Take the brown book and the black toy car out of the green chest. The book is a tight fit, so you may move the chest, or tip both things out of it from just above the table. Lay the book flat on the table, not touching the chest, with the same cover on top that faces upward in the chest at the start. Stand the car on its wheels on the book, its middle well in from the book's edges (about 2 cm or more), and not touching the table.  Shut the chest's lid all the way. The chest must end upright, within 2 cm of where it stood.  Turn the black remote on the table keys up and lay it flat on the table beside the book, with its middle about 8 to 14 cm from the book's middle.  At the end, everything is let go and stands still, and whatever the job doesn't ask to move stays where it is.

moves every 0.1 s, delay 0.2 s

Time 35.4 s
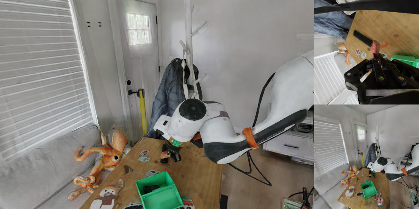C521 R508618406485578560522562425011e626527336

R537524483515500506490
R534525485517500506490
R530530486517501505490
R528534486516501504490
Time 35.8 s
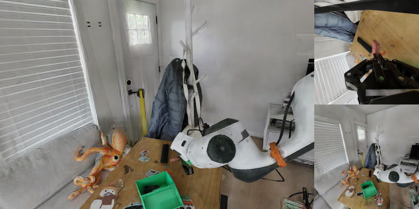C521 R518624403481563575516578439011e632528329

R523532489513502503490
R519531491510501502490
R514530494505501500490
R511529497
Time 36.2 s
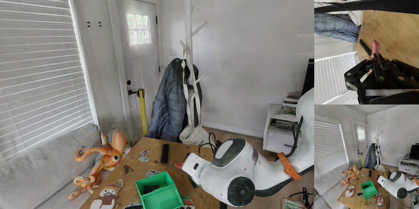C521 R523632399478548585510587453011e630528325

R509525499
R509522500
R508517499
R508512499
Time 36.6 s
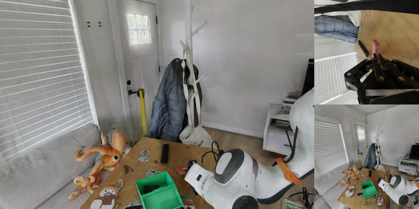C521 R525637398478545587509589456011e626528327

R507509499
R507507500
R507507500500500499514
R507507500
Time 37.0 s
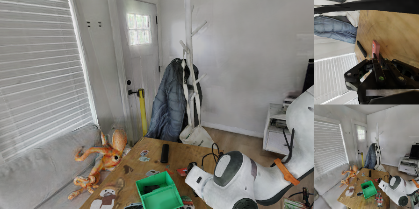C521 R525639398479545586509589455011e625528328

R507507500
R506506499500500499496
R505504499500500499490
R503502499500500499492
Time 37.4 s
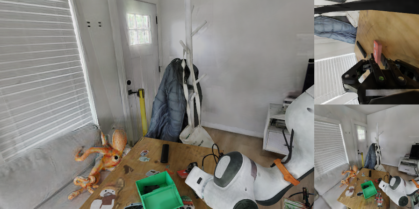C521 R525640398479545587509589456024e624528328

hold
hold
hold
hold
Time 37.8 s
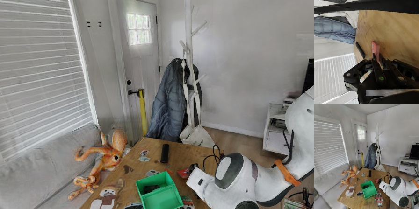C521 R526641398479546587510589456015e624528328

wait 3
R500499500500500500510
R500499500500500500510
R500499500500500500508
hold
hold
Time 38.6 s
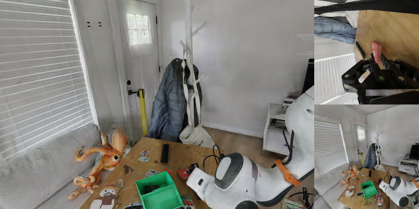C521 R526641398479546587510589456025e624528328

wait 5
R501499498
R501500496
R502498492500500500506
R503497488499500500506
R505494483499500500506
R506491480
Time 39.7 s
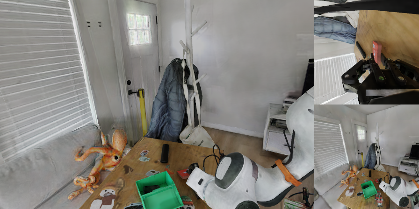C521 R526641397479545587510589456029e625528327

R506490480
R506489481
R506493487
R505496491
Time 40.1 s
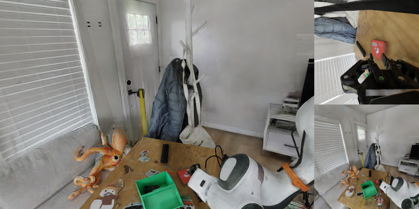C521 R527638393479546586509589455031e628528325

R504500495
R503502496
R503503496
R502503496
